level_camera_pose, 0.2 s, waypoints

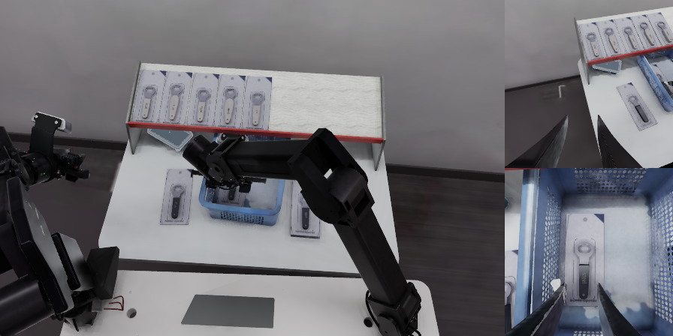R -45 884 553, 6 88 47, 99 0 -14, 37. L -377 740 525, 26 62 74, 94 0 -33, 35. Camera 943, 1 83 55, 100 -1 0
R489721388506588547599500486037 L406685381526562574594500467035

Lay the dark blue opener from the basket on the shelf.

R489728389507588547599500486036 L406685381527562574594500466036
